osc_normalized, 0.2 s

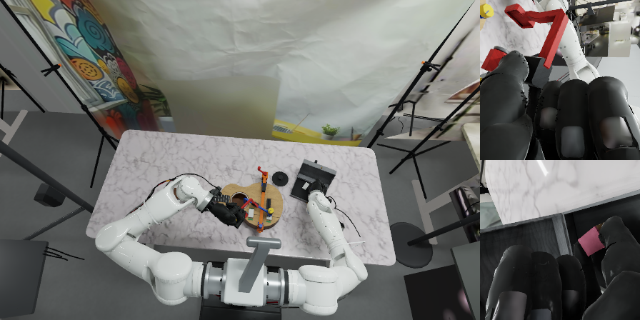R 534 -398 35, 2 -31 -95, -100 -7 0, 25, tips 19 -137 207, 31 -155 192, 12 -122 113, 25 -126 115, 25 -115 98. L 279 32 360, 43 -53 -73, -67 -73 14, 15, tips -8 154 187, 1 166 190, -9 130 109, -4 126 98, 9 126 85. Camera -80 13 1416, 50 3 -87, 7 -100 0

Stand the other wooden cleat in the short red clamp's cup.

[-0.018, 0.000, 0.002, -0.007, -0.011, -0.214, 1.00, 0.000, 0.000, 0.000, 0.000, 0.000, 0.000, 0.000, 0.000, 0.000, 0.000, 0.000, 0.000, 0.000, 0.000, 0.000, 0.000, 0.000, 0.000, 0.000, 0.000, 0.000, 1.00, 0.000, 0.000, 0.000, 0.000, 0.000, 0.000, 0.000, 0.000, 0.000, 0.000, 0.000, 0.000, 0.000, 0.000, 0.000]
